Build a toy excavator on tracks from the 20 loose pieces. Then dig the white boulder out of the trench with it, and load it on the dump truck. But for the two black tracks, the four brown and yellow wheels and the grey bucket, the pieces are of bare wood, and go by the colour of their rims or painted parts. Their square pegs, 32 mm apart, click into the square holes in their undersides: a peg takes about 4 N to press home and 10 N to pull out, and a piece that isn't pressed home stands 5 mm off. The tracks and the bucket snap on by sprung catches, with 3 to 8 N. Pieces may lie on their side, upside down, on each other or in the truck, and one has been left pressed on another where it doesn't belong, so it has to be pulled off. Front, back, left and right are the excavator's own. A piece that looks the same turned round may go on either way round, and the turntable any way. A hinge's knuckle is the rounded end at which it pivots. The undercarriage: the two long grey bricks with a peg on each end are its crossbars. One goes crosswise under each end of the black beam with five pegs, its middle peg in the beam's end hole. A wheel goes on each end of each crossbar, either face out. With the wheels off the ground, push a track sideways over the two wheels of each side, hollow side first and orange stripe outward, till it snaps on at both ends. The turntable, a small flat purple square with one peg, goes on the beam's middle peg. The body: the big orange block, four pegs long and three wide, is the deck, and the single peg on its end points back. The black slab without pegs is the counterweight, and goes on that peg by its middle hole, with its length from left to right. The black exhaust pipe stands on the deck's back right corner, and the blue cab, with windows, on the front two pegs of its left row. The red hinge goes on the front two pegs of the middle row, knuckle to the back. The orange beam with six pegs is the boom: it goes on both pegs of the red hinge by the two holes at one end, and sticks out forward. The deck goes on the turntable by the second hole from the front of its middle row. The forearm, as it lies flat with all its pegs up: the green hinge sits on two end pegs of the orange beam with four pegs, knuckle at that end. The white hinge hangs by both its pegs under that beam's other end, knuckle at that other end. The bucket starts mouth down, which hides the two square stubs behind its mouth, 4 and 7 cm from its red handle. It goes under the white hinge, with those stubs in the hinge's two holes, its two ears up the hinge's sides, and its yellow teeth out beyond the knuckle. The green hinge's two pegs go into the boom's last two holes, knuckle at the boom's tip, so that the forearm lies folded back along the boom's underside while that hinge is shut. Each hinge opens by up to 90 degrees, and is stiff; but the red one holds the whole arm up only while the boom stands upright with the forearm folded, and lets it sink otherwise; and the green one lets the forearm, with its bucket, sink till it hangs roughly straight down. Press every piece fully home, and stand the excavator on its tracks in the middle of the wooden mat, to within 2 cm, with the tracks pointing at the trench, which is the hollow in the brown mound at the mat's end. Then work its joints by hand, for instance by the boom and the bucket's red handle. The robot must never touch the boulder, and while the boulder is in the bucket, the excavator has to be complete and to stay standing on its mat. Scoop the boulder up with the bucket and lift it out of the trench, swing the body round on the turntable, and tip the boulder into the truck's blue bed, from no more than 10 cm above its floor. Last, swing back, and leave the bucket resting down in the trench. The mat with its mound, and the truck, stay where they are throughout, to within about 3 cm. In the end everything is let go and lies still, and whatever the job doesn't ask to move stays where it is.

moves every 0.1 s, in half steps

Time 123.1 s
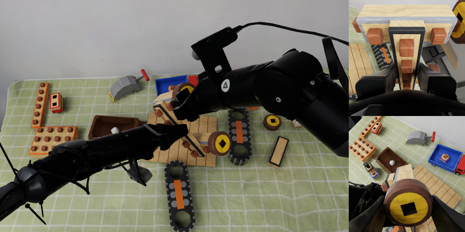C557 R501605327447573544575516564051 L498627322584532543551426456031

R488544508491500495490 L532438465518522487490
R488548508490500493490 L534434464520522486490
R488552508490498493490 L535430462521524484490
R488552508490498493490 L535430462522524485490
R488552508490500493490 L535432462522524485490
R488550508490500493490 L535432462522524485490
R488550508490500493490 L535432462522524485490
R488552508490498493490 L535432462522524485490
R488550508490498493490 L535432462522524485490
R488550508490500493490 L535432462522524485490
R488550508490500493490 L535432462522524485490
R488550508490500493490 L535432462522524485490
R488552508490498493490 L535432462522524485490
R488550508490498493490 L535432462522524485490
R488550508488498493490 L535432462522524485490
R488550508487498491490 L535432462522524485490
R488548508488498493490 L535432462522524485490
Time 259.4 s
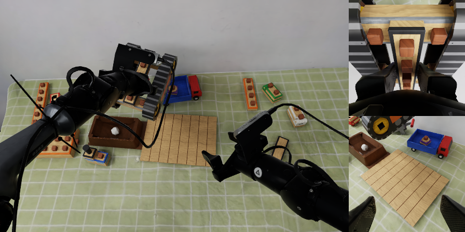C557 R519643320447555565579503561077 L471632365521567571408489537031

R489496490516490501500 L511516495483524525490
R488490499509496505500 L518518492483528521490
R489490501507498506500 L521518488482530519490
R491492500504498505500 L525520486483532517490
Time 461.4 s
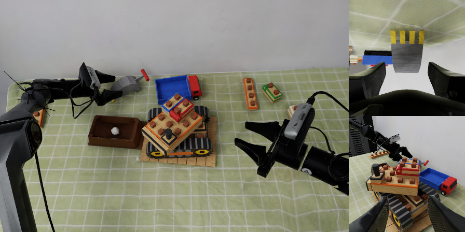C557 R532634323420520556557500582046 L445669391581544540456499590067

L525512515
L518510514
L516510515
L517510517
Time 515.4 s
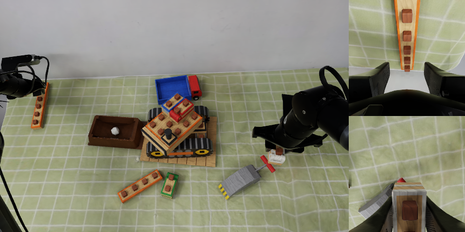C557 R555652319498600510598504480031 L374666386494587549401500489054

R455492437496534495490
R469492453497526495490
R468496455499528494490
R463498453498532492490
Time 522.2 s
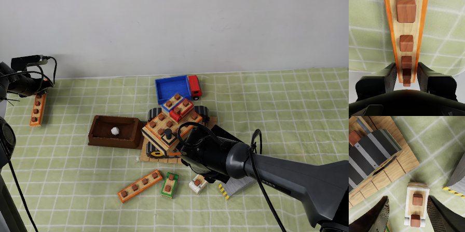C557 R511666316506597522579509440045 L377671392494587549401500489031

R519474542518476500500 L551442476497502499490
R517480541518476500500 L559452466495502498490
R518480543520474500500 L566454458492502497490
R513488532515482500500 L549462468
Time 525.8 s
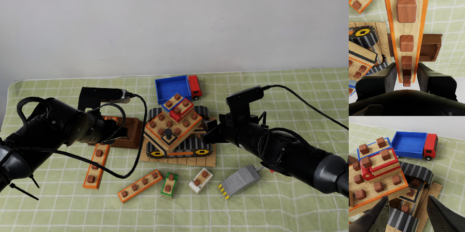C557 R517643337457562566589515544045 L452639327502591541401497510031

R494498483511476495500 L523500441500504504490
R493500479511474495500 L526504433503506505490
R492502473511470495500 L532506421504508505490
R492502477507478497500 L519506441502504504490
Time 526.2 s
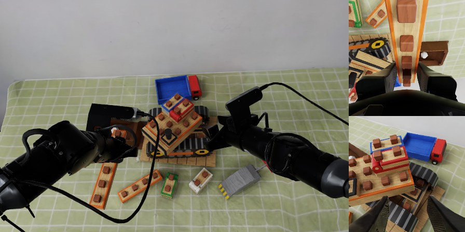C557 R516642334451559564583509555045 L458640317503590543401496515031

R492506473507476497500 L524514451505504502490
R493508466509472496500 L534522451508506503490
R494508463509470496500 L541526450510506502490
R492512460509468496500 L550534466510508498490
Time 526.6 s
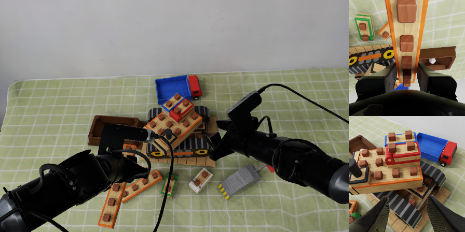C557 R516642330444557559575506566045 L465643308504589546402494519031

R492514455508468494500 L557540480511508495490
R492518451508468494500 L565548487509510496490
R494514463506476495500 L545538492505506497490
R495518460505474496500 L543540489504506498490
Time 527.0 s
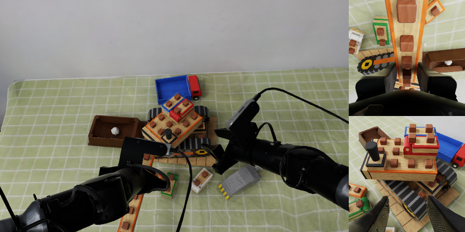C557 R515644324437557553565501576045 L475649306509586550403497523031

R498522453503472496500 L546548485501508497490
R497528442502468495500 L555558481499512498490
R496522453503476496500 L539544484500510500490
R499530445500474496500 L526542485500506500490
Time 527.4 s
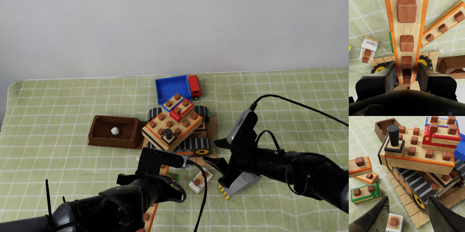C557 R515647317432558545554498584045 L483656304514586549404499529031

R501536436497470495500 L516544488500504500490
R502542428496468495500 L515548489498504501490
R500530447496476497500 L507534492
R500524453496480500500 L500524496
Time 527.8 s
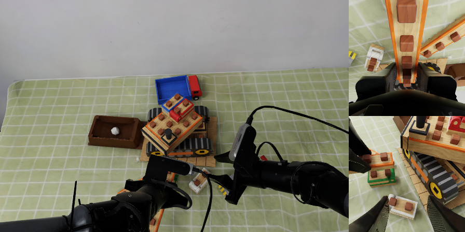C557 R516652309428560536543498590045 L486662302516586549405500530031

R499522456496484500500 L495518498
R500524453496482500500 L493518499
R500520458496484500500 L490516498
R500516462496486500500 L490514498
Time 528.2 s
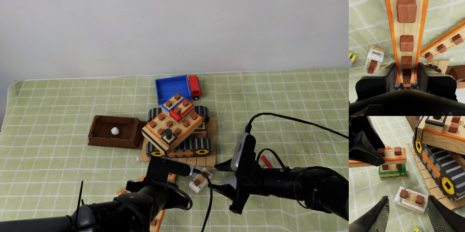C557 R516655304426561529536499593045 L487664302516586549405501530031

R500514467496488500500 L490514498
R502514471496490500500 L493514499
R500512471496490502500 L493514499
R500512471496490502500 L490512498
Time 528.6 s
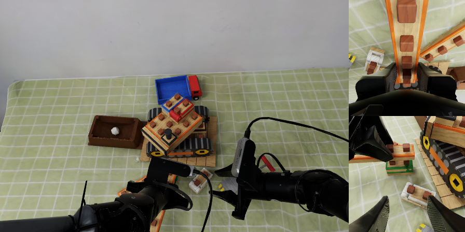C557 R516656301425561526532500595045 L487665302516586549405501530031

R501512473496490502500 L490512498
R499510478496492500500 L490510498
R499508483496494500500 L490510498
R498506486 L490508498
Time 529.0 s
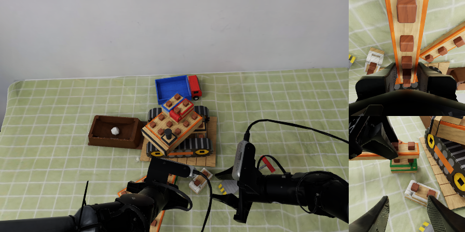C557 R516657299425562524530500595045 L487665302516586549405501530031

R499506487 L491508500
R499506487 L493506499
R497504488 L496504500
R498504490 L496502500
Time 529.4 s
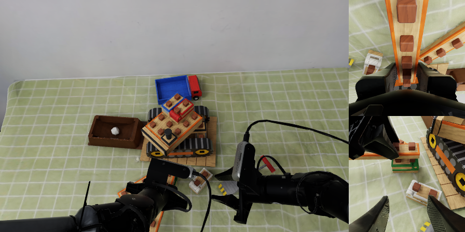C557 R516657298425562523529500596045 L486666302515586548405499531031

R498504492
R499504494
R501504497
hold
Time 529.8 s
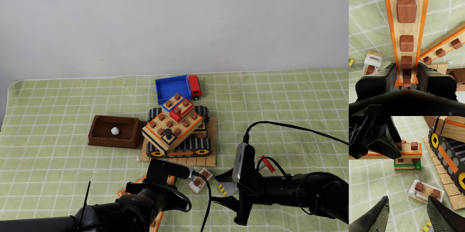C557 R516657298424561522528501596045 L486666302515586548405499531031

hold
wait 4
L503502501
L505504502497500499490
L506506504
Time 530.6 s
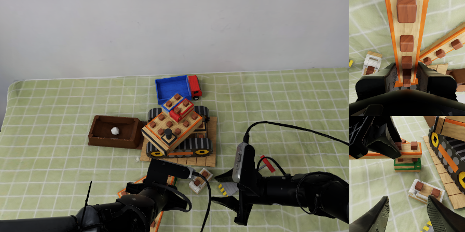C557 R516657298424562522529502596045 L486667302515586548405499531031

L506506504
L506504504
L506500504
L504498505
L504498505
L506498504
L506498504
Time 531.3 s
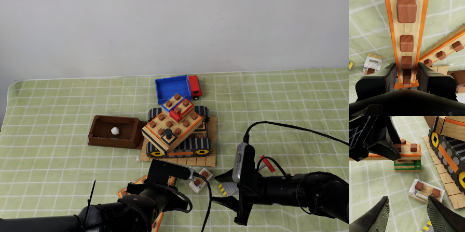C557 R516657298424562521529502596045 L486667302514587548405499531031

L504498505
L504498503
hold
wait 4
L501500502498498501490
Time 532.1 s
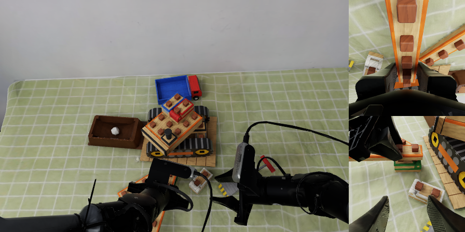C557 R516657298424562522529502596045 L487667302515587548405500531031

L504500503
L501502502
L498506501
L498508501
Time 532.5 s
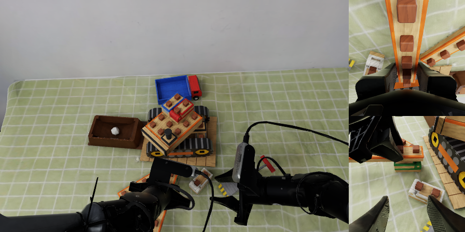C557 R516657298424562521529502596045 L487667302515587547405500530031

L498510501
L497508499
L497508499
L497506499
